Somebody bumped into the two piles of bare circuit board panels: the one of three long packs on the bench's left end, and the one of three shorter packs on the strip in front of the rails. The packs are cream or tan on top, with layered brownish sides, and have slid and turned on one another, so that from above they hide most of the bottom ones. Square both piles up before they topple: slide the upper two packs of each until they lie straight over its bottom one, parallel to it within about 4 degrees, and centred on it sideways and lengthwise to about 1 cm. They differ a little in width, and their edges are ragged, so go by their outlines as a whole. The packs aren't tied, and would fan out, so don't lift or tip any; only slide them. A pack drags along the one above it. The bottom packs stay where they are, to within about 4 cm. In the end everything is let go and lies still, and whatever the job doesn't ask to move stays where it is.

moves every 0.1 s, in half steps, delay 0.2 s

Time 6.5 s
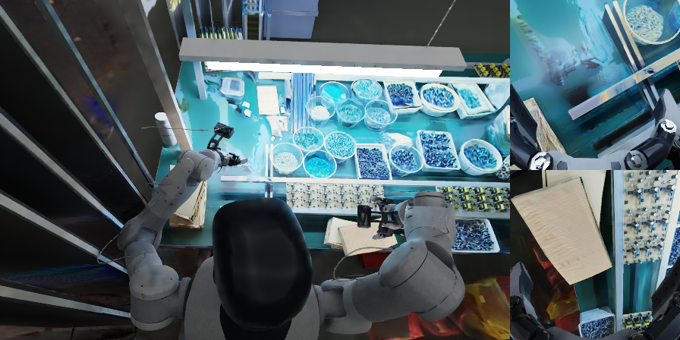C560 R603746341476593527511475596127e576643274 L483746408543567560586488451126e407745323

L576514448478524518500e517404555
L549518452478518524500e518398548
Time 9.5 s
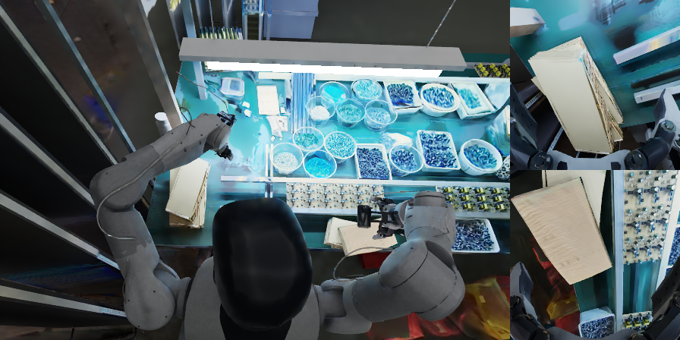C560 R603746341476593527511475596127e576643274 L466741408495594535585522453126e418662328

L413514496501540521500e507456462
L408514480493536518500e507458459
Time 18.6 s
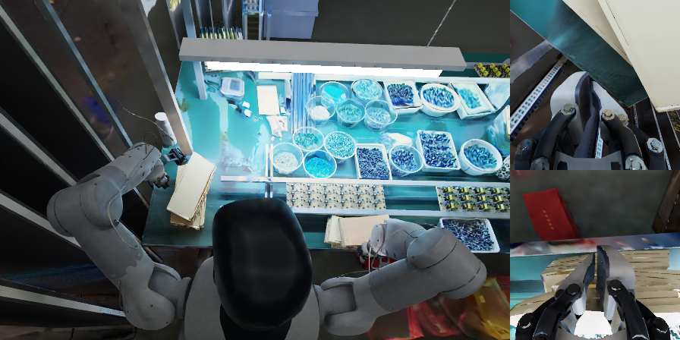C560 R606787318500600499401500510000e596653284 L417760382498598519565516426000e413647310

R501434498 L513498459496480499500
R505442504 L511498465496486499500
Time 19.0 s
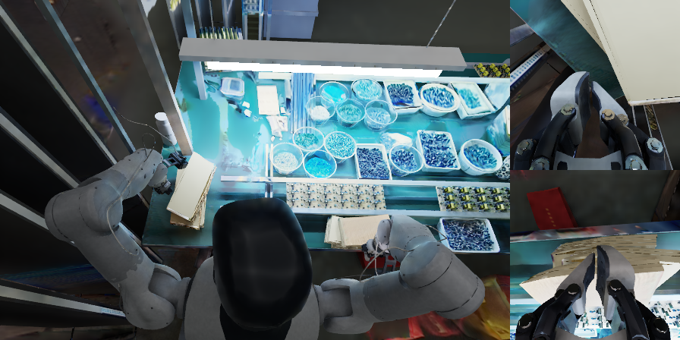C560 R606773317500600499401500510000e587647274 L420760374497599516576512436000e415644306

R459498518492506468500 L518498445494474498500
R446498526492504468500 L518498445494474498500
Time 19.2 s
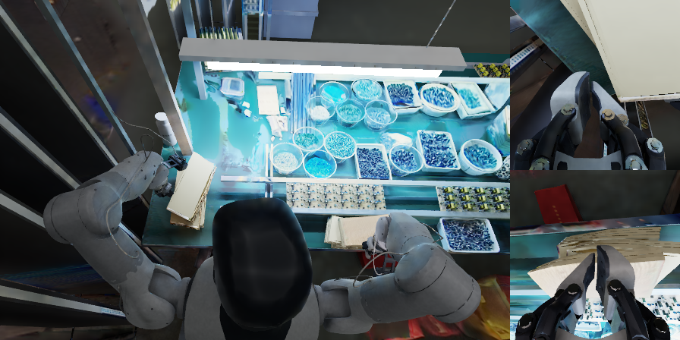C560 R606771318507600500401507514000e583645274 L421760370497599515580511441000e416643304

R441500532492502465500 L517496444494474498500
R441500532492502465500 L517496444493474497500
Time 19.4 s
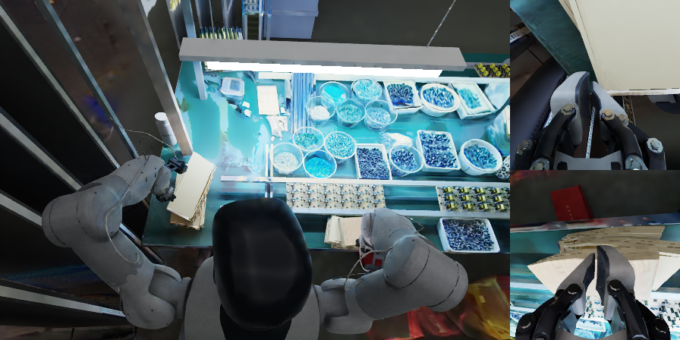C560 R601771321518598497403518518000e577644278 L423760365497599512586509449000e416641302

R439500533491502467500 L518498445493474497500
R440498536494502467500 L517498447494474498500
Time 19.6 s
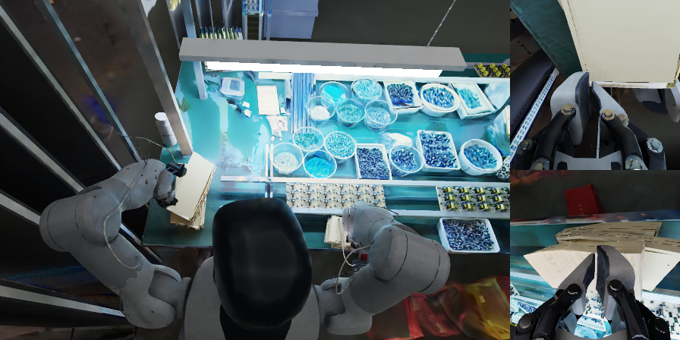C560 R596770323530595494407531520000e571644284 L425759360497599510590507458000e417640300

R439500538494502467500 L517498444494474498500
R440500536494502467500 L518498445494474498500
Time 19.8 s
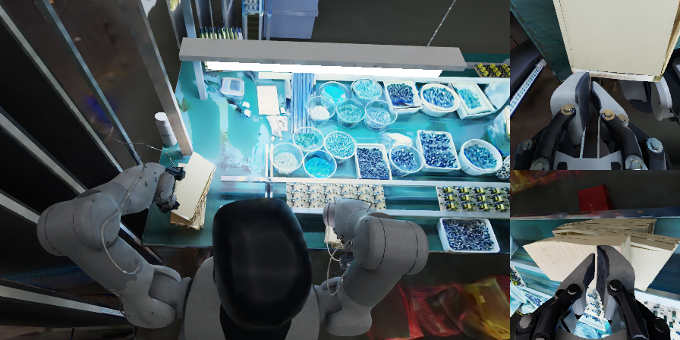C560 R590770326541591490412542522000e563645291 L427759355498600507594505467000e417639297

R444500534494502469500 L516498449494476498500
R450502529495502475500 L514498457496482499500
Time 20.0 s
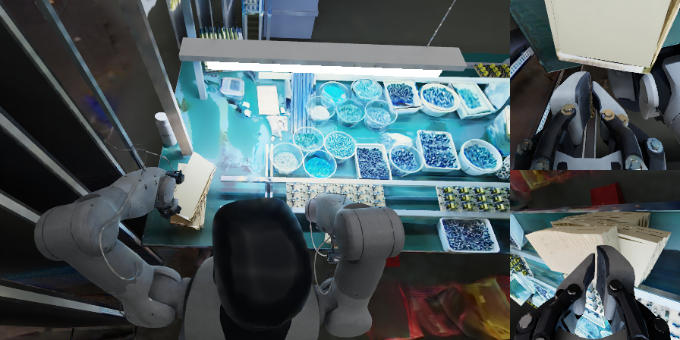C560 R584770330551585487418553523000e555647298 L429759350498600505597503476000e418638294

R460502524495502481500 L511498465496486499500
R477502515497500487500 L506498479497492500500
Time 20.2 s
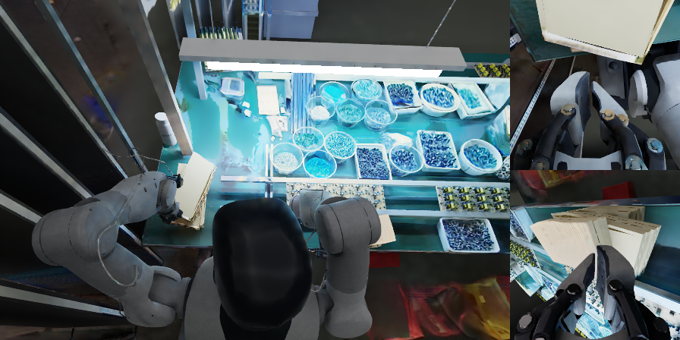C560 R579769332560579485425561523000e547651303 L430759345499600503599502484000e418637292

R481502513498500490500 L505498484497492500500
R481500510498502490500 L507498482498492499500
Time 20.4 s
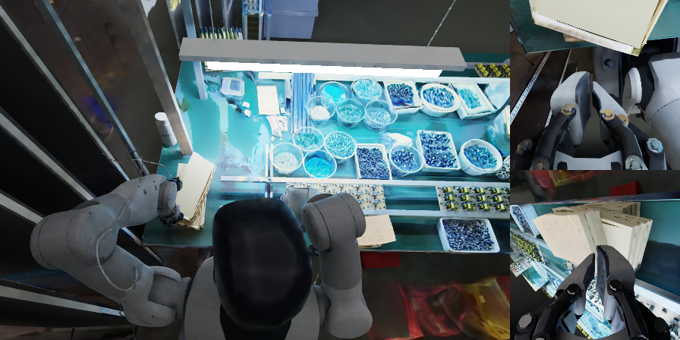C560 R576769334564575483428566523000e542653305 L431759342499600502599501488000e418637291

R480500512499502492500 L507498482498494499500
R484500510499502492500 L504498485498494499500
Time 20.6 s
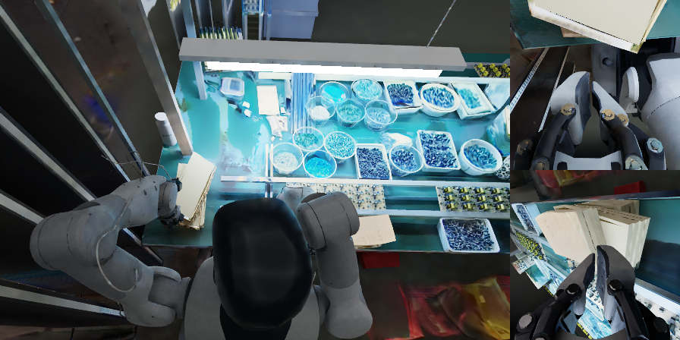C560 R574769335567572482431569523000e539655307 L432759341499600501600501492000e419636290

R487500510499502492500 L503498487498494499500
R487502510499500492500 L503500487498494499500
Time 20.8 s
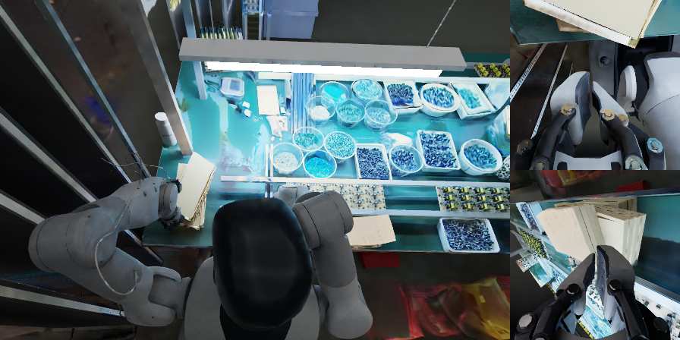C560 R573769336568570481434571523000e536657308 L432759339500600501600500494000e419636289

R487500510498500493500 L504500485497494500500
R487500507498500493500 L504500485497494500500
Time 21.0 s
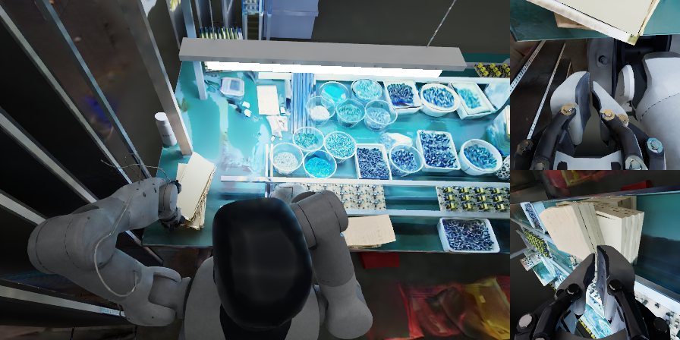C560 R571769337570568480436573524000e534659309 L433759338500600501600500496000e419636288

R492500507 L502498491
R497502503 L501498496
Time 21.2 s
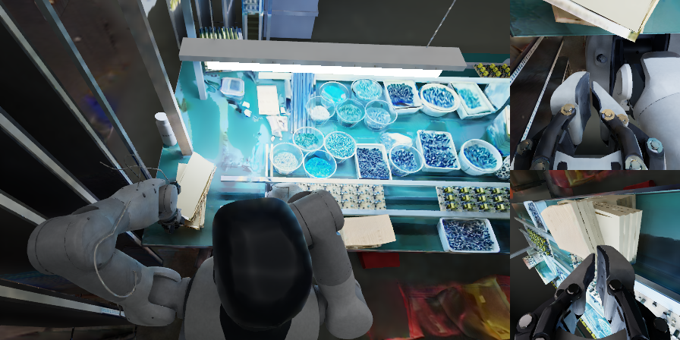C560 R570769338572566479438575523000e533660309 L433759337500600500600500498000e419636288

hold
hold
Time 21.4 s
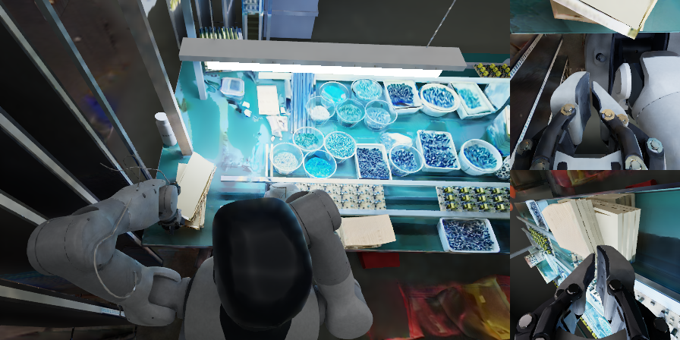C560 R570769338573566479438575523000e532661310 L433759337500600499600500499000e419636288

R503530503 L498528499
R506560502 L499558502
R507550498 L499552494
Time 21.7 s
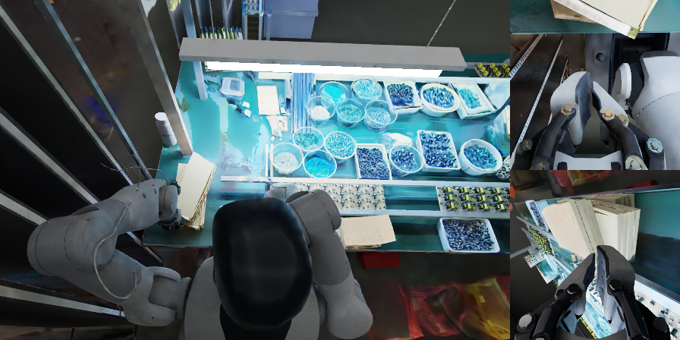C560 R570770338573566480438575524000e532662311 L433759337500600500600500499000e419636289

R504552498 L501552493
R502564501 L501562498
